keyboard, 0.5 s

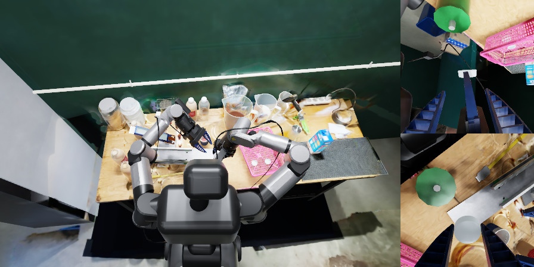R 81 1100 509, -33 94 -1, -81 -28 51, 38. L 26 1058 540, 65 62 -44, 49 11 87, 60. Camera 1344, -1 86 51, 100 2 0

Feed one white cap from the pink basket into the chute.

R> x16 L> d11 f11 s7 x1
